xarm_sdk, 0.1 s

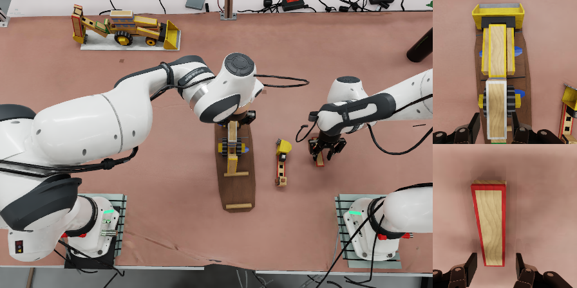R 228 -374 30, -49 -2 -87, 4 -100 0, 54. L 301 -8 210, 0 0 -100, -2 -100 0, 44. Camera -49 27 1057, 31 3 -95, 0 -100 -3
right.set_servo_cartesian([228.3, -373.7, 29.6, -179.8, 29.3, 2.5])
right.set_gripper_position(513)
left.set_servo_cartesian([300.5, -8.4, 209.6, -179.8, 0.3, -1.0])
left.set_gripper_position(425)

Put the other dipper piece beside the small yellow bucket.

right.set_servo_cartesian([226.6, -368.6, 16.8, -179.8, 29.5, 2.7])
right.set_gripper_position(515)
left.set_servo_cartesian([300.4, -8.4, 209.5, -179.8, 0.3, -1.0])
left.set_gripper_position(426)
